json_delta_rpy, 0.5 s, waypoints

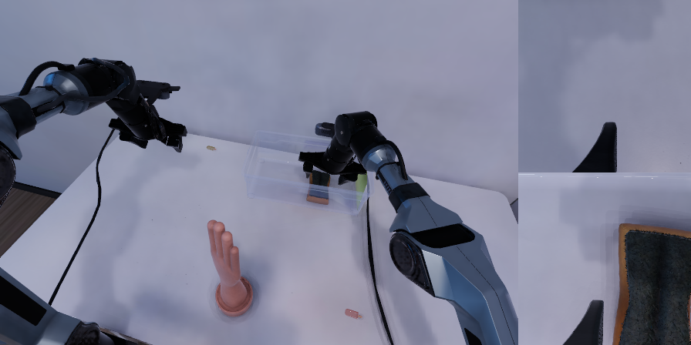R 511 -23 62, 24 14 -96, 10 -99 -12, 80. L 396 360 177, 34 5 -94, 13 -99 0, 81. Camera 2 5 603, 65 19 -74, 28 -96 0

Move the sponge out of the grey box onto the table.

{"right": {"position": {"x": -0.6, "y": 7.0, "z": -38.2}, "rotation": {"roll": 0.3, "pitch": -1.3, "yaw": -0.7}}, "left": {"position": {"x": 0.0, "y": -0.1, "z": 0.1}}}
